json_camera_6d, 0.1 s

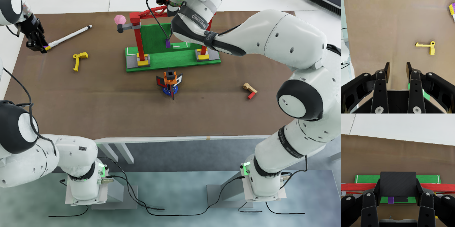R 9 -452 985, -7 -25 97, 99 -11 4, 51. L -510 -267 977, 1 42 91, -9 -90 42, 35. Camera 1089, -1 -42 -91
{"right": {"position": [0.009, -0.452, 0.985], "rotation": [-0.100, -0.962, -0.253, 0.993, -0.113, 0.038], "gripper": 0.051}, "left": {"position": [-0.510, -0.267, 0.977], "rotation": [-0.996, 0.087, -0.027, -0.090, -0.902, 0.421], "gripper": 0.035}}

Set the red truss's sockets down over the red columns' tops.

{"right": {"position": [0.008, -0.453, 0.986], "rotation": [-0.097, -0.961, -0.259, 0.993, -0.112, 0.047], "gripper": 0.011}, "left": {"position": [-0.510, -0.267, 0.977], "rotation": [-0.996, 0.087, -0.027, -0.090, -0.902, 0.421], "gripper": 0.035}}
